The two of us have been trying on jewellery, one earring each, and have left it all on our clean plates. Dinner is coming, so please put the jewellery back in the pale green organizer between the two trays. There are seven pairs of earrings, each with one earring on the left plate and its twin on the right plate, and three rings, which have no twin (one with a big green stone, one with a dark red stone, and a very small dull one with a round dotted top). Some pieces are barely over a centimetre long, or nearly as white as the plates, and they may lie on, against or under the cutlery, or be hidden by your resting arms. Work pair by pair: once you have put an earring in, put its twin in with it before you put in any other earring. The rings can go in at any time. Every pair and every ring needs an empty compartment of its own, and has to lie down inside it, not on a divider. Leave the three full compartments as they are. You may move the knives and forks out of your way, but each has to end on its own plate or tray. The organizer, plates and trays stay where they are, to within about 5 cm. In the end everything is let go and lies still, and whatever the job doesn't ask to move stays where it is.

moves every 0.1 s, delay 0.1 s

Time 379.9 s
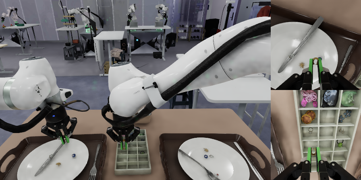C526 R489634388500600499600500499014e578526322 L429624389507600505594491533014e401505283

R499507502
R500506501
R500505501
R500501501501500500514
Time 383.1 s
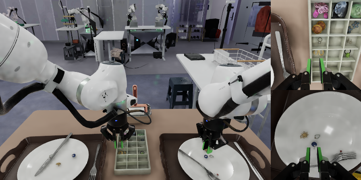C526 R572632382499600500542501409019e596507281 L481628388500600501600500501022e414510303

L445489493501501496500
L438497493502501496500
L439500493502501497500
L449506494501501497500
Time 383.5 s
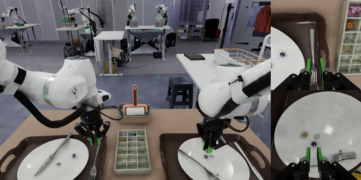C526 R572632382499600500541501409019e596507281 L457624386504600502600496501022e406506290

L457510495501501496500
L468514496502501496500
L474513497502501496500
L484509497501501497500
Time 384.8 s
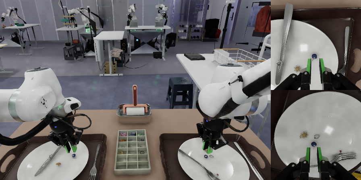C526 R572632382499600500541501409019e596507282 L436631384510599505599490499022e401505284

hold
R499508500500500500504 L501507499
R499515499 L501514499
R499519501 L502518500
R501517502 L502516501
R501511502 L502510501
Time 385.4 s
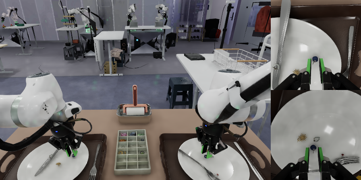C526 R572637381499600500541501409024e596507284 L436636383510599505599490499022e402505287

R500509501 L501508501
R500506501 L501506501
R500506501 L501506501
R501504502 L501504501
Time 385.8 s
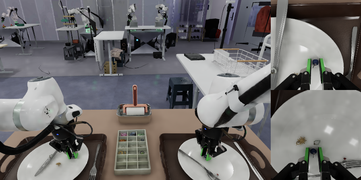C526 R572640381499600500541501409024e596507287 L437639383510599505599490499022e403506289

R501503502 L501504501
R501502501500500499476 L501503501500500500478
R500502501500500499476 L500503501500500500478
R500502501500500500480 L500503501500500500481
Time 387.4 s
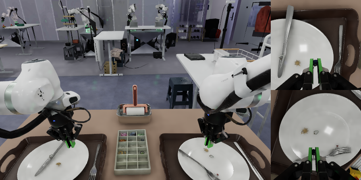C526 R572625381500600501542501409010e596507277 L437624384511599505599489498012e400505279

hold
hold
hold
hold
hold
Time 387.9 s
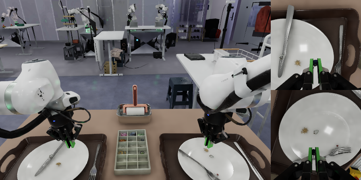C526 R572625381500600501542501409010e596507277 L437624384511599505599489499012e400505280

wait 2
L510500499
L521500498500500501490
L535500497499500502490
L541500497499499503490
L550500496
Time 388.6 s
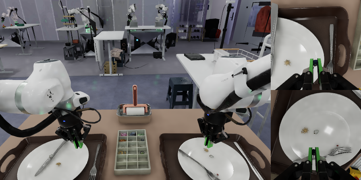C526 R572625381500600501542501409010e596507277 L447624383509599505600491499012e402505282

L557500495499499502490
L560502495498499502490
L559503497498500503490
L559505498
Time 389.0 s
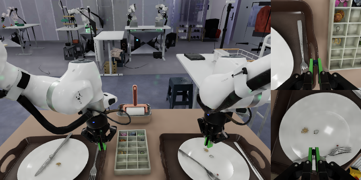C526 R572625381500600501542501409010e596507277 L472625380506600503600494500012e408506290

L559507498499499502490
L552508498499499503490
L545507500499499503490
L535506500499499502490
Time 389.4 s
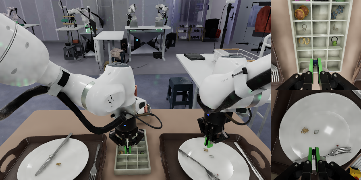C526 R572625381500600501542501409010e596507277 L495628379503600502600497501012e417511302

L529508499498499502490
L516510500
L508511501
L501510500
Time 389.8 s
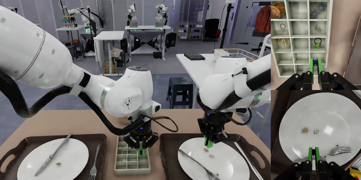C526 R572625381500600501542501409010e596507277 L506632379500600500600500502012e423515310

L501509500
L500507500
L500505500
L500501500500500501514
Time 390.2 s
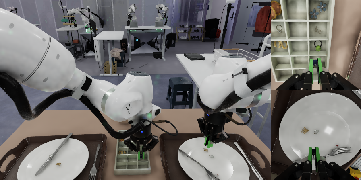C526 R572625381500600501542501409010e596507277 L506636379500600500600500502012e423516311

L500499500500500501508
L500491500500500500508
L498484500
R488500500500493500490 L487476498
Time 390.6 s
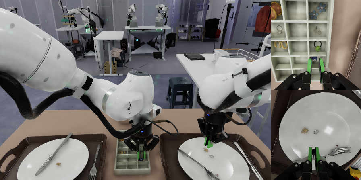C526 R572625381500600501542501409010e596507277 L506635380500600500600500502020e423515310

R477500499500487500490 L477473497499499500500
R461500500500481500490 L460479496
R456501501499476500490 L450486494500498500500
R444501502499475499490 L442494493500497499509
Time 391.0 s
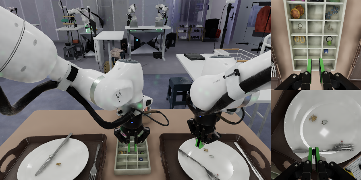C526 R560625380499600501562501422010e595507279 L494625379499600500600501504020e417511302

R438501502500476499490 L441497494500498499509
R433501501500476500490 L441500494500498499507
R435501501500476500490 L441500495
R443504503500475499490 L442500494500498499500
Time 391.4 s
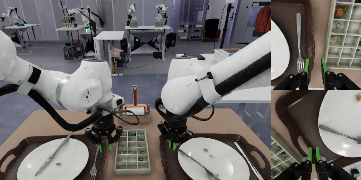C526 R533625379499600500587501451010e592508289 L469624377499600500600501508029e408506289

R449508502500475499490 L441500494500497499500
R461512502500476500490 L443501495
R469513503500476500490 L445501494500498499500
R483514503500482500490 L454506495500497500500
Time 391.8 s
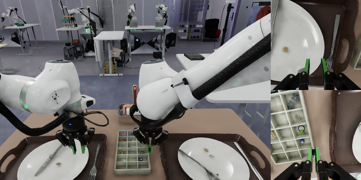C526 R513629379499600500599501487010e588512301 L444625376500600499599500511029e402505279

R491515503500489500490 L461511496
R498513503500495500490 L471514497501499500500
R499510502 L475513498501498499500
R499507502 L484508498501498500500
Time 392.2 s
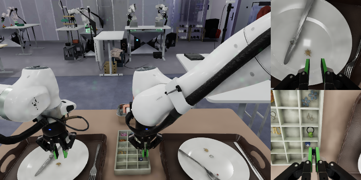C526 R510634379499600499600501501010e586515307 L428629374500600499599500515029e399505276

R499506502 L490505499
R499504502501500500514 L496502499
R499501502501500500509 L497501499
R500491502501500500509 L499500500
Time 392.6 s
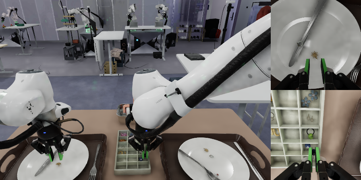C526 R510636379499600499600501502014e586515307 L425631374500600500599500516029e399505275

R502482502
R516475503500503500500
R529476504500505500500
R548485508501508500516
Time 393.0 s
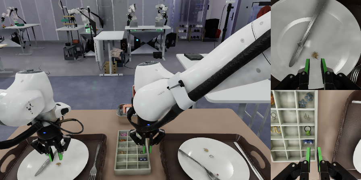C526 R514628380500600500600500499018e587513302 L425631374500600500599500516029e399505275

R557492508501509500516
R565498509502509500513
R566500510502510500500
R564502509502510500500
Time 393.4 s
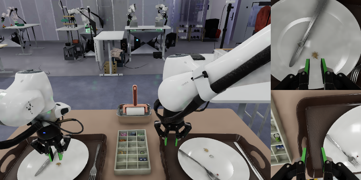C526 R539625384500600502599500484035e592509292 L425631374500600500599500516029e399505275

R562502510501509500500
R553506509501509500500
R545511508502510499500
R532515506502510499500
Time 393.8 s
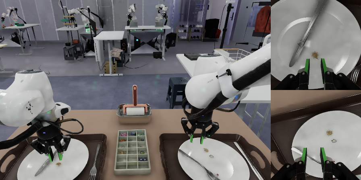C526 R564626388501600503595500470035e596507287 L425631374500600500599500516029e399505275

R527515505502510499500
R518511504501507499500
R513508504501504499500
R505503503
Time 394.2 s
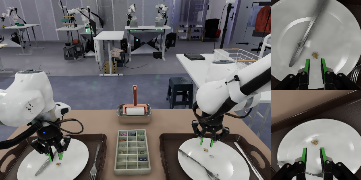C526 R574631390502600504591500458035e597507288 L425631374500600500599500516029e399505275

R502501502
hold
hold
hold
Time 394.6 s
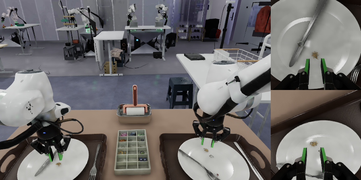C526 R575632390503600505590500457035e597508288 L425631374500600500599500516029e399505275

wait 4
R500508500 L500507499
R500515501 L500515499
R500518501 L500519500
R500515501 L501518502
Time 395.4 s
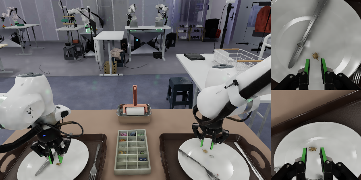C526 R575636390503600505590499457035e598508291 L424635373500600500599500516029e399505277

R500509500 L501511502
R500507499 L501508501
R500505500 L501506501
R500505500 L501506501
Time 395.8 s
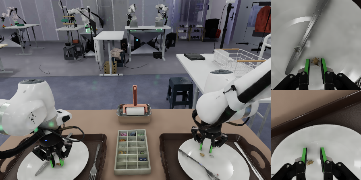C526 R575640390503600505590499457035e598509294 L425639373500600500599500516029e400505281

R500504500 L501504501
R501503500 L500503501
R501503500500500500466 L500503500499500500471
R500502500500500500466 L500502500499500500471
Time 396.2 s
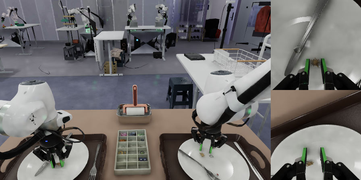C526 R575641390503600505590499457033e598509294 L425640374500600500599500516028e400505281

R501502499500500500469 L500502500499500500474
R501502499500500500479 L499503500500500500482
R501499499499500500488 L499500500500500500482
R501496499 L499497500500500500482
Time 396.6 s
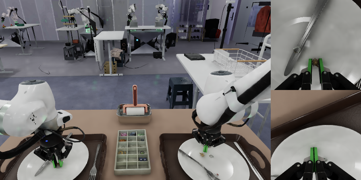C526 R575641390503600505590500457002e598509294 L425640374500600500599500516018e400505281

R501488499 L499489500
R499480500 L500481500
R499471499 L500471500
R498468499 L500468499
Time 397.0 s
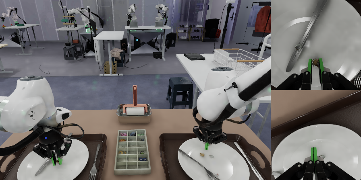C526 R576636390503600505590499457000e598508291 L425635374500600500599500516018e399505278

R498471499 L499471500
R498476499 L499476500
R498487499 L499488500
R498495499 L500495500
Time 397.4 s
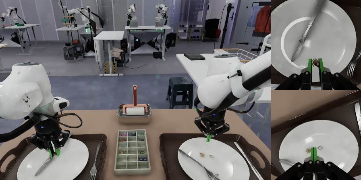C526 R576626390503600505590499457000e597507285 L425625374500600500599500516018e398505271

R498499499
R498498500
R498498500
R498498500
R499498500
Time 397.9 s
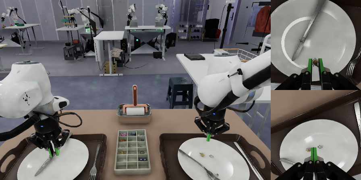C526 R575626390503600504590499457000e597507285 L425624374500600500599500516018e398505271

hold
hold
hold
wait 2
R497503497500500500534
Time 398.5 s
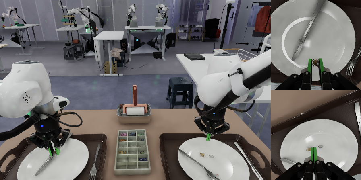C526 R575625390503600505590499457000e597507285 L425624374500600500599500516018e398505271

R494505495500500501534
R489510492500501501531
R486513490500501502522
R485514490500500502513
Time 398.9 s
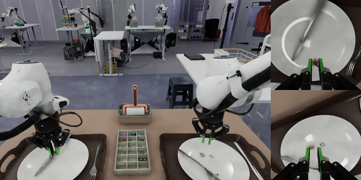C526 R572628388502600504590500457026e597507285 L425624374500600500599500516018e398505271

R488512492
R493507496499500501500
R494505498
R498502500
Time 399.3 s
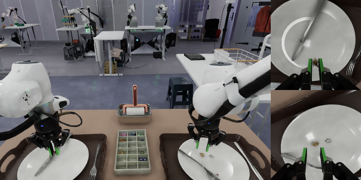C526 R568632384500600503590502457034e596507285 L425624374500600500599500516018e398505271

hold
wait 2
R501504500500503500500
R503507499500505500500
R504509499501506500500
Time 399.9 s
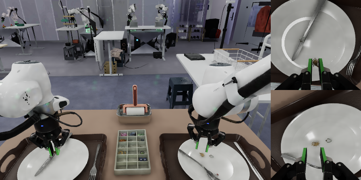C526 R568633384499600502589502455034e596507285 L425624374500600500599500516018e398505271

R504507499501506500500
R501508499
R500509500
R500511502
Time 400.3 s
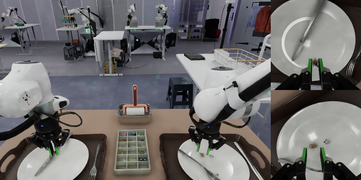C526 R569636383499600503586502449034e597507286 L425624374500600500599500516018e398505271

R501511502
R501509501
R501508501
R501506501
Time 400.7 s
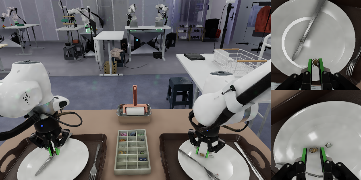C526 R569639383499600503586502449034e597508289 L425624374500600500599500516018e398505271

R501505501
R501504501
R501503501
R501502501500500500466
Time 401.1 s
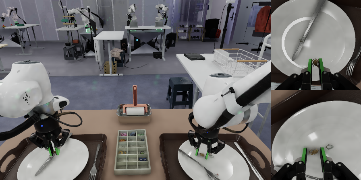C526 R569641383499600503586502449034e597508290 L425624374500600500599500516018e398505271

R501501501500500500466
R501502501500500500469
R500502500500500500477
R500499500500500500477
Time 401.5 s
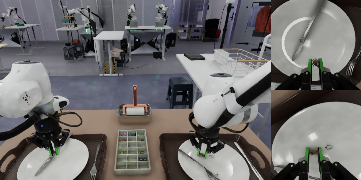C526 R569641384499600503586502449023e597508289 L425624374500600500599500516018e398505271

R500497500500500500477
R500489500
R500481500
R500471499
R500468499
R499471499
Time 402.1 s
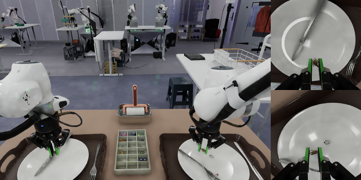C526 R569633384500600503586502449023e597507285 L425624374500600500599500516018e398505271

R500476498
R500487498
R500494499
hold
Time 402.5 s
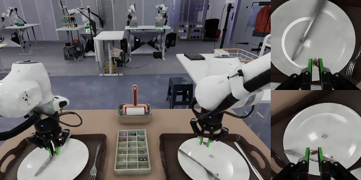C526 R569626384500600503586502449023e596507280 L425624374500600500599500516018e398505271

hold
hold
hold
hold
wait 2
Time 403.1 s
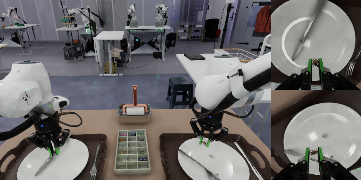C526 R569625384499600503586502449023e596507280 L425624374500600500599500516018e398505271

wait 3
R489500498500497500490
R479500495500495500490
R464501493500493500490
R459501492499492500490
R448501491499492500490
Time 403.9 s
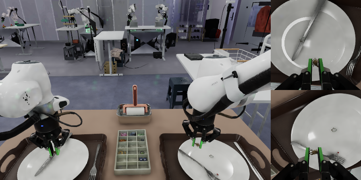C526 R558625381499600503590502457023e595507280 L425624374500600500599500516018e398505271

R442500490499492499490
R438501489500491499490
R440501490500491499490
R441501491499492500490
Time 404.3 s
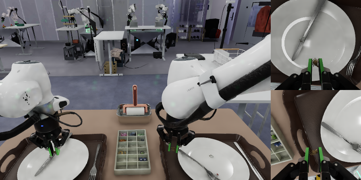C526 R533625375499600502595502470023e592508286 L425624374500600500599500516018e398505271

R440501490499492499490
R440502495499492499490
R440504499500492499490
R449507511500492500490
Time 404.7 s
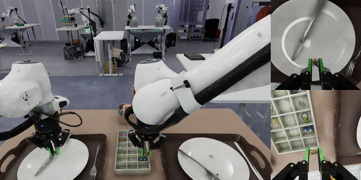C526 R507625371499600501599501483023e587511297 L425624374500600500599500516018e398505271

R456509519500491499490
R468511522499491499490
R474512519499492499490
R486513512500494500490
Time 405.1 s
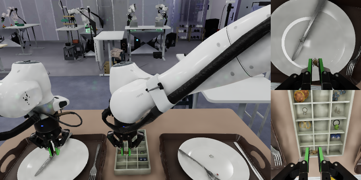C526 R490630377499600499600501496023e580519312 L425624374500600500599500516018e398505271

R493512506501496500490
R498511502
R499510502
R500509502
